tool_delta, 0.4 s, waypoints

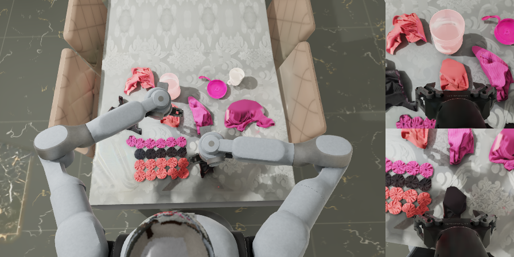R 40 1165 280, -3 100 8, 98 1 18, 102. L -127 1168 499, 4 96 26, 99 0 -13, 102. Camera 1236, -1 94 34, 100 1 0

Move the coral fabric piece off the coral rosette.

R502506556497500510500 L496501553503508492500
